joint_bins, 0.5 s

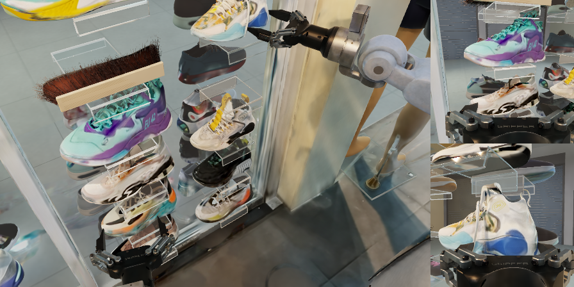R joints -26 33 5 104 66 -13 1, 670 -223 922, 90 44 6, 44 -90 0, 103. L joints 91 -29 -31 -129 -53 2 -15, 478 230 698, 93 -31 -21, -31 -95 0, 103. Camera 71 306 1294, 59 -40 -70, -56 -83 0

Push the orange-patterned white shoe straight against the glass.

126 127 129 130 128 129 132 255 128 128 128 128 128 128 128 255
